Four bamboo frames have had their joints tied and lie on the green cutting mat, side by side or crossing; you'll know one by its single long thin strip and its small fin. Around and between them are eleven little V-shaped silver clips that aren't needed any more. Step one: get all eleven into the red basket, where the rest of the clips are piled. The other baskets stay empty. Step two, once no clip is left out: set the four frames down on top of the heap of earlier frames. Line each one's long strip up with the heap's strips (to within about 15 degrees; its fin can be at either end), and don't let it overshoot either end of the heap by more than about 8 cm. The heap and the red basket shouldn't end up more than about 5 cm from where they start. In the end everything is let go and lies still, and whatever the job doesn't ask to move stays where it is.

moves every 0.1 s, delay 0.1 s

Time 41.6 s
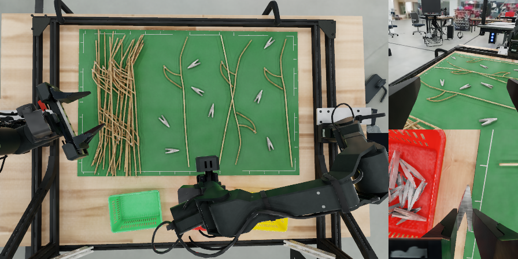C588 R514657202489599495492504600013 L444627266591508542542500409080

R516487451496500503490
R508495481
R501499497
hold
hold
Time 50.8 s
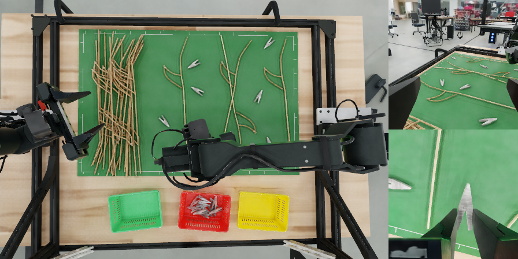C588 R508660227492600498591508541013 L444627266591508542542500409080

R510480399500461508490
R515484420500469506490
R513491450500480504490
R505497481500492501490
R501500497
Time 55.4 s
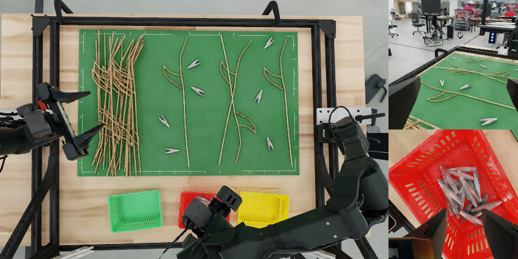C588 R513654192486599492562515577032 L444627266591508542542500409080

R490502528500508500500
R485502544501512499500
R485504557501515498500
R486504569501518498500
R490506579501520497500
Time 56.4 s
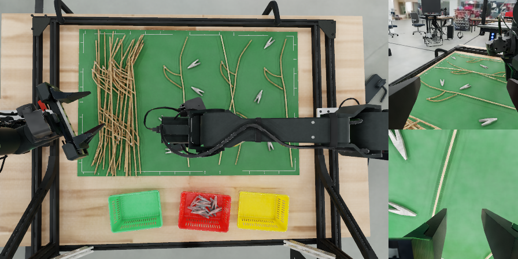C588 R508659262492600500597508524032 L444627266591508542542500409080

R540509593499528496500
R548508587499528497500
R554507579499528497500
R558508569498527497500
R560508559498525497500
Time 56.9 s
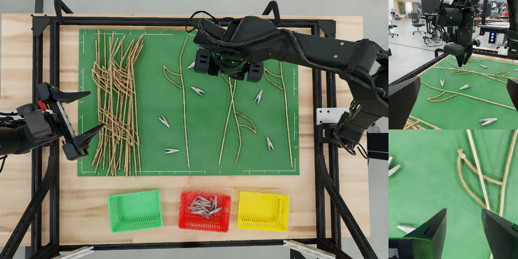C588 R532663304498600501597502475032 L444627266591508542542500409080

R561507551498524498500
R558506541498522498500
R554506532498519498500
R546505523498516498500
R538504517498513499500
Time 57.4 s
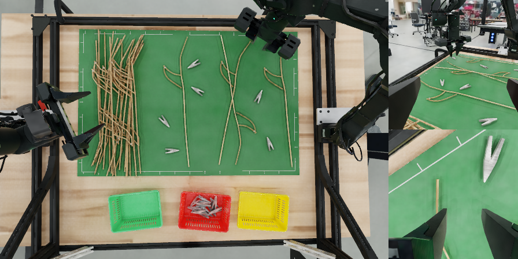C588 R560666324501600497582497442032 L444627266591508542542500409080

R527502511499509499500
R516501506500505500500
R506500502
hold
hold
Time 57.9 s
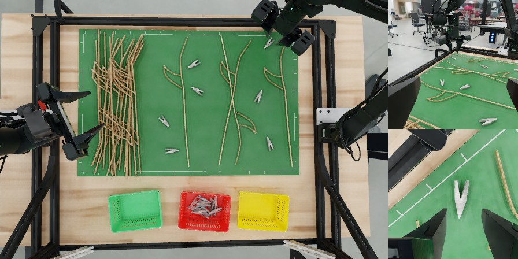C588 R567666327502600496576496436032 L444627266591508542542500409080

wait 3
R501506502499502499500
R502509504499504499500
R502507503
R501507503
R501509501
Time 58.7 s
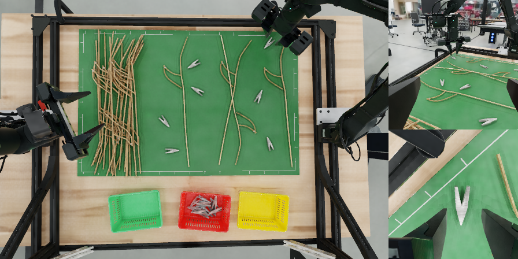C588 R567669328502600496574496433032 L444627266591508542542500409080

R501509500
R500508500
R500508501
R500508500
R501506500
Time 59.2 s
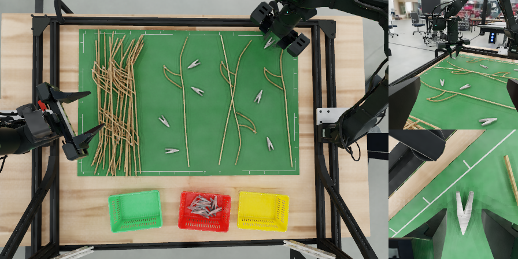C588 R567673328502600496574496433032 L444627266591508542542500409080

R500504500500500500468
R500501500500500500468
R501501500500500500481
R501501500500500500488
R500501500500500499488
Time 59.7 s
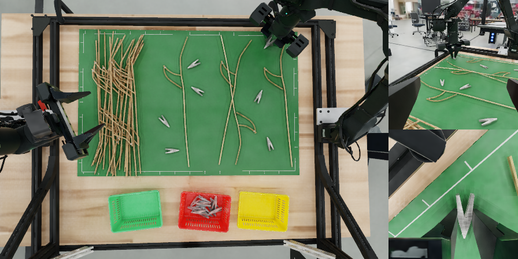C588 R567674328502600496574496433013 L444627266591508542542500409080

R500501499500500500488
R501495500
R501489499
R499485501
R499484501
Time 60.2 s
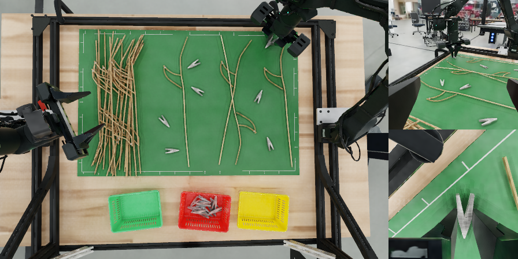C588 R568671328502600496574495433013 L444627266591508542542500409080

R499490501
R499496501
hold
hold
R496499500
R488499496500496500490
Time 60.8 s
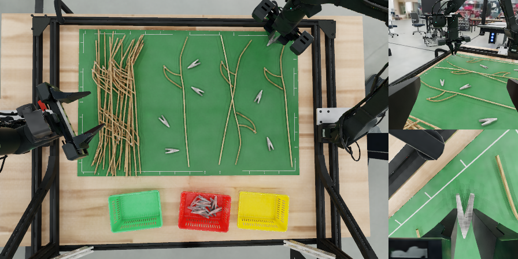C588 R567668328502600496574496433013 L444627266591508542542500409080

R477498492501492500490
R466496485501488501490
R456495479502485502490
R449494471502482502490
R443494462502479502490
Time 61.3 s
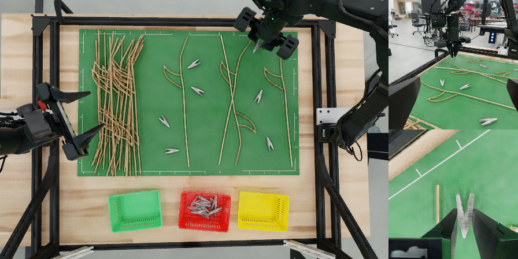C588 R550667319501600499587499451013 L444627266591508542542500409080

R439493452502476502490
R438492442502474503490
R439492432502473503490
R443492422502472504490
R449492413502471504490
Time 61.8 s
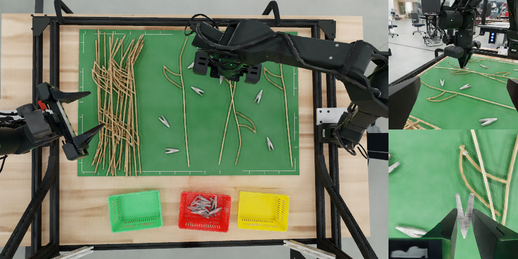C588 R520663289496600501600504494013 L444627266591508542542500409080

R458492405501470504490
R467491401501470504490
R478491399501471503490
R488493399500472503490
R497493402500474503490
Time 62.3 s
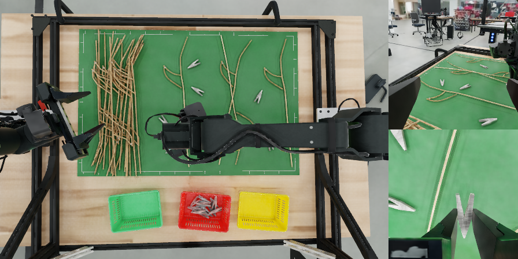C588 R505659239490599499589510544013 L444627266591508542542500409080

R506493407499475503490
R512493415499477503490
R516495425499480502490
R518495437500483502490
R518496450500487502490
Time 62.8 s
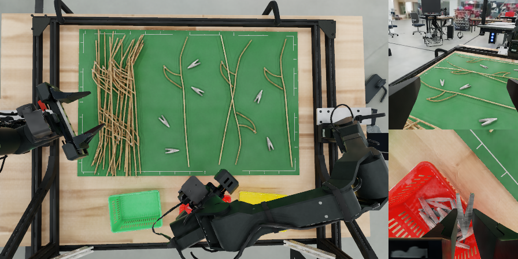C588 R512657198487599493566514574013 L444627266591508542542500409080

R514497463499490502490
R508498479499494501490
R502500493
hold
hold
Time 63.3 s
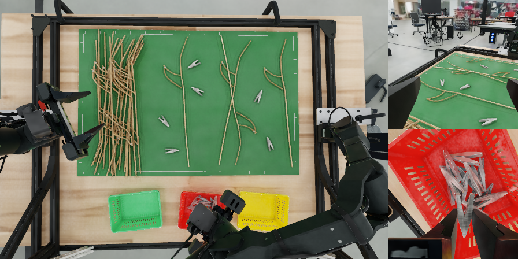C588 R516656188487599491558516580013 L444627266591508542542500409080

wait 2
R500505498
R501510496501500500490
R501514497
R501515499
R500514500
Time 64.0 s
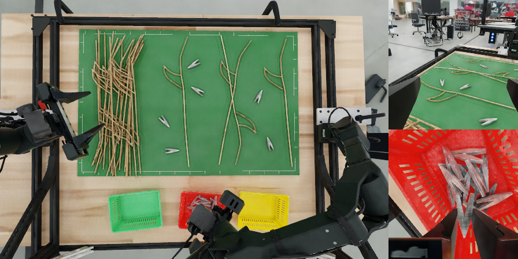C588 R516661187486599491557515580013 L444627266591508542542500409080

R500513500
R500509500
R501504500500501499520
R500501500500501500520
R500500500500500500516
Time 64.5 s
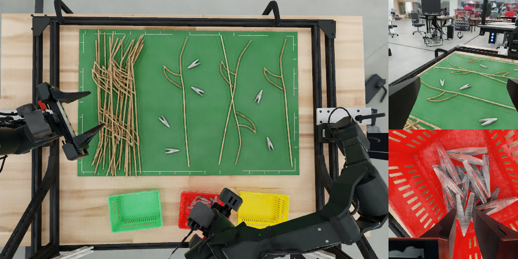C588 R516664188487599492558515580029 L444627266591508542542500409080

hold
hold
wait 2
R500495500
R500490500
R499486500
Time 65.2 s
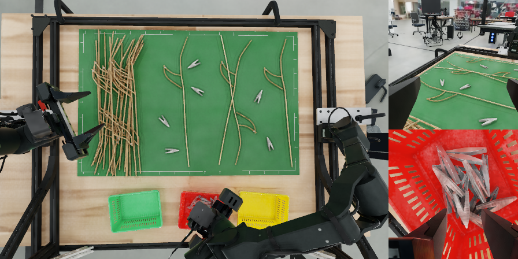C588 R516663188487599492558514580031 L444627266591508542542500409080

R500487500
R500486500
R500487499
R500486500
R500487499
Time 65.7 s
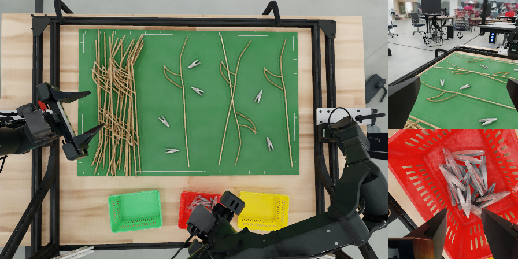C588 R516656187487599492558514580031 L444627266591508542542500409080

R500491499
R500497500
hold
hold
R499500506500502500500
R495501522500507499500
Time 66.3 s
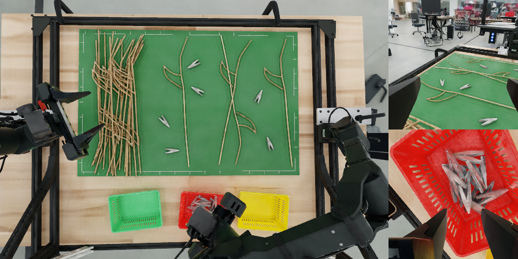C588 R516654188487599492559515580031 L444627266591508542542500409080

R493503545500515498500
R492504568500522497500
R498506585500527496500
R506508597500532495500
R519510601500536495500
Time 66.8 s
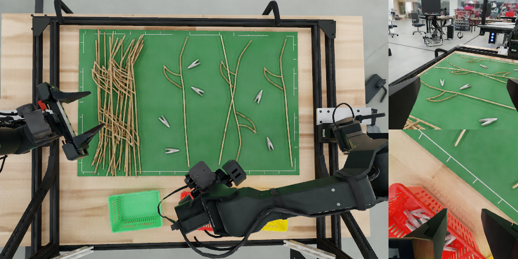C588 R514656223490599497585510551031 L444627266591508542542500409080

R532511601500538494500
R545513595499538494500
R554514586499538495500
R560515572498537495500
R561514557498534496500
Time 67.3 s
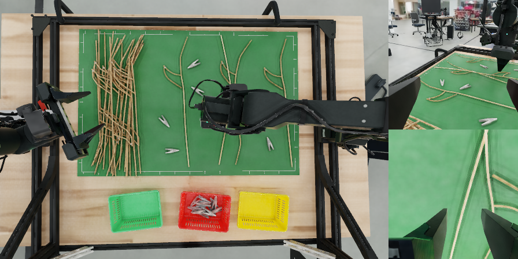C588 R536661268498600500599502487031 L444627266591508542542500409080

R559514542498530496500
R551512529499525497500
R538509518499518498500
R523506509499511498500
R509502503500504499500
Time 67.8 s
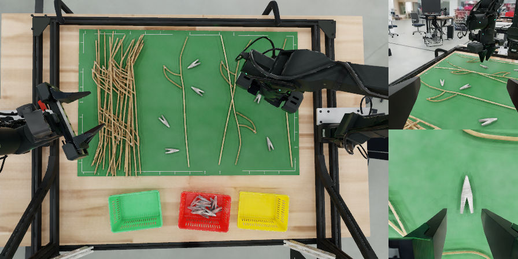C588 R558666282503600498587497450031 L444627266591508542542500409080

hold
hold
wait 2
R499505498499496500500
R497510496499493500500
R497513496500494500500
